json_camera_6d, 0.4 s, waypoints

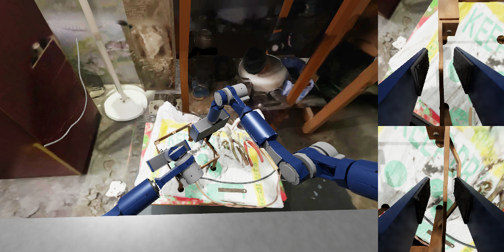R 69 63 831, -10 49 86, 83 -43 34, 32. L -111 135 780, -27 20 94, 83 -45 33, 32. Base. Camera 831, -1 -61 -79
{"right": {"position": [0.069, 0.063, 0.831], "rotation": [-0.544, -0.754, 0.368, 0.833, -0.433, 0.344], "gripper": 0.032}, "left": {"position": [-0.111, 0.135, 0.780], "rotation": [-0.491, -0.870, 0.046, 0.829, -0.450, 0.331], "gripper": 0.032}, "base": [0.000, 0.000, 0.000]}

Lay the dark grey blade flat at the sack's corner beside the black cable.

{"right": {"position": [0.071, 0.032, 0.786], "rotation": [-0.567, -0.744, 0.354, 0.817, -0.454, 0.355], "gripper": 0.032}, "left": {"position": [-0.119, 0.101, 0.738], "rotation": [-0.490, -0.871, 0.046, 0.832, -0.450, 0.324], "gripper": 0.032}, "base": [0.000, 0.000, 0.000]}
